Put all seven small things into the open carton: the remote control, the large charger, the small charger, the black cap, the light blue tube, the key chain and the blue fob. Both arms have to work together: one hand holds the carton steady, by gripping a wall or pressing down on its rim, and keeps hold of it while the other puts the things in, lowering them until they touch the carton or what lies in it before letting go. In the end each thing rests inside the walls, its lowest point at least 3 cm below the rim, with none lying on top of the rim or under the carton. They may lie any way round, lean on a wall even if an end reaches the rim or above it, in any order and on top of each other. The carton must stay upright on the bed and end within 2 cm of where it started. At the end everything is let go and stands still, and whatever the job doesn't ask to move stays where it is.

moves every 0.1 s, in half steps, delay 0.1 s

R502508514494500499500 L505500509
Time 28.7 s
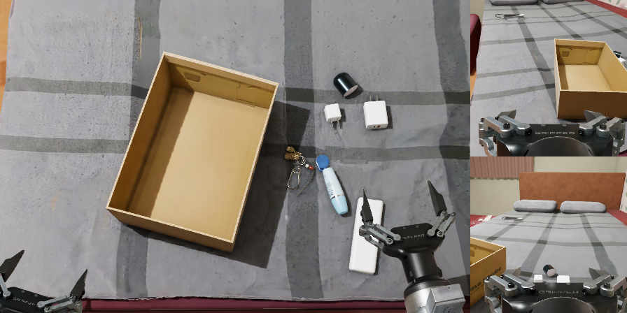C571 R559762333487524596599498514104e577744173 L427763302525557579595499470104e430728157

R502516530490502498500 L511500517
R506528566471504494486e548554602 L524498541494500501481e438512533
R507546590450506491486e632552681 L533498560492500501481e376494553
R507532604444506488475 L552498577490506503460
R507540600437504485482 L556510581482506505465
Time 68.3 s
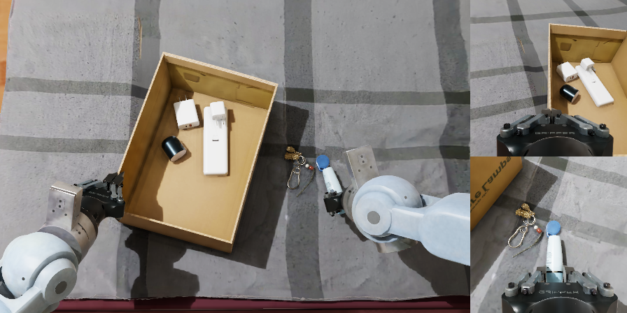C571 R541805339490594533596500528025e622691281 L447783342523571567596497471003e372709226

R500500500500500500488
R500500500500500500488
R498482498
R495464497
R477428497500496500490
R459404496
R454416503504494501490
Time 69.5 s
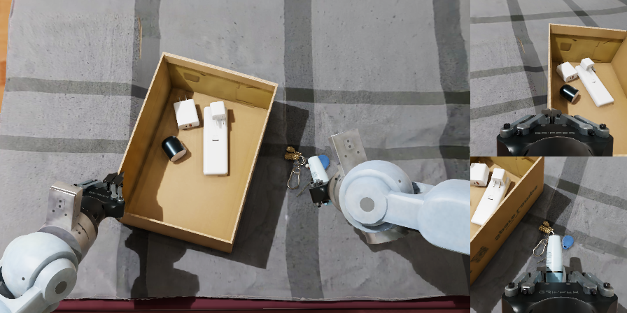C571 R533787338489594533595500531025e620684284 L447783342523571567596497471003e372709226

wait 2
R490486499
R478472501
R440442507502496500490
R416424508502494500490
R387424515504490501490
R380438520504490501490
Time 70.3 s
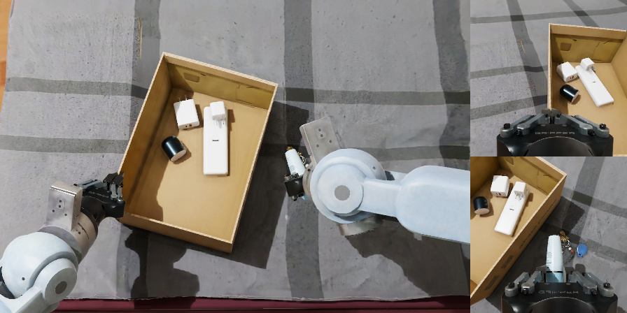C571 R520775338489594532594500533025e612682291 L447783342523571567596497471003e372709226

R370470521502490502490
R368494526504490501490
R383542515502490502490
R401578511502492502490
R433614500502494500490
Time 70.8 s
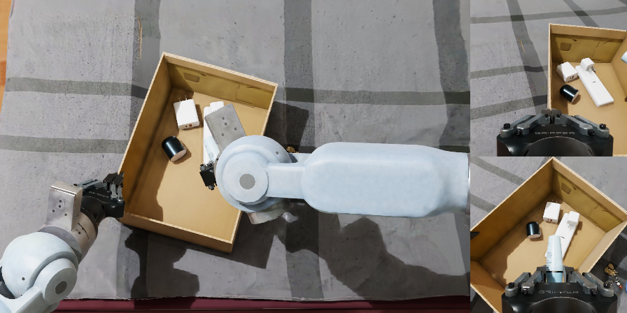C571 R484776342483593534590500544025e586685306 L447783342523571567596497471003e372709226

R451626495502494502490
R477614493500496500490
R489590496e480566489
R494562501e492552487
R497550494
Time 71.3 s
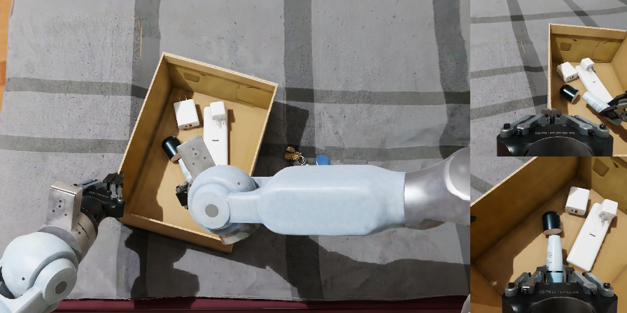C571 R477799342482592535588500547025e576699306 L447783342523571567596497471003e372709226

R498530498
R502520500
R500510500
R500506500
R502506500500498500514
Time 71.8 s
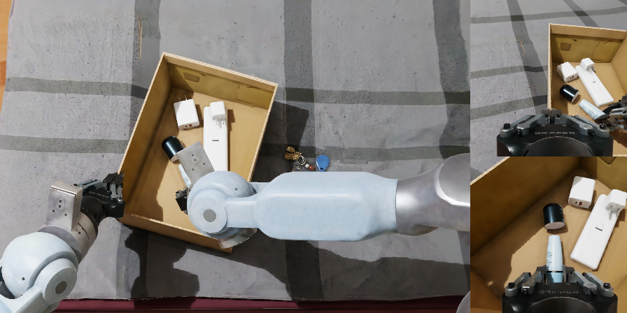C571 R476804342482592534588500547025e574703305 L447783342523571567596497471003e372709226

R502504500500498500512
R504504497500500500509
hold
hold
hold
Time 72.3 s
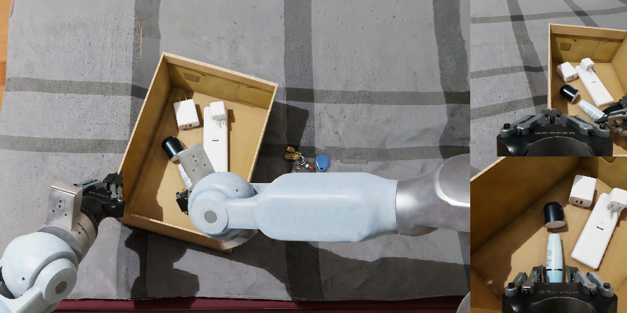C571 R476805341481592534588500548036e575703305 L447783342523571567596497471003e372709226

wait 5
R500484500
R502468500
R510430501498504500500
R520402499496510499500
R534382499496514499500
R548380495496516499500e546452497
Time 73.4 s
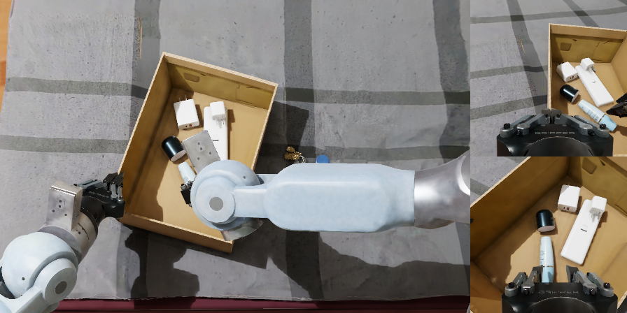C571 R481790341485593533591500542036e580697306 L447783342523571567596497471003e372709226

R576400495496520499500e565452488
R592420492492522499500
R610466494491522497500
R615500499494522499500
R607552496491520497500
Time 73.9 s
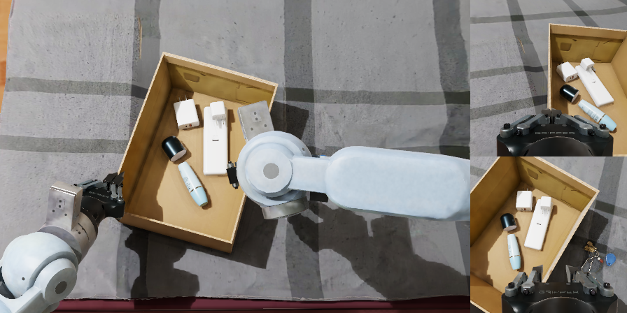C571 R508773340494596528598500521036e598687301 L447783342523571567596497471003e372709226

R589584499492518499500
R561594499492514499500e523526480
R544586508494510499500e507526491
R520560509
R511542504
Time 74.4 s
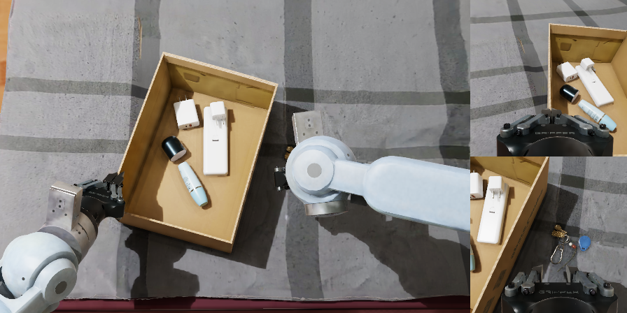C571 R523793341497597524599501511036e606692295 L447783342523571567596497471003e372709226

R502518502
R498506498
R496500499
hold
hold
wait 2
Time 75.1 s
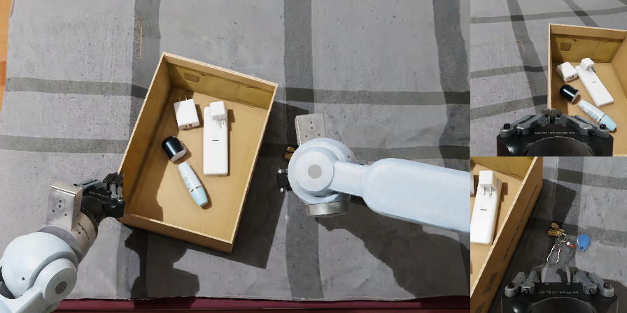C571 R523795341497597524599500511036e606694294 L447783342523571567596497471003e372709226

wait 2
R500512502
R499524504
R499540508
R501550510
R503546508
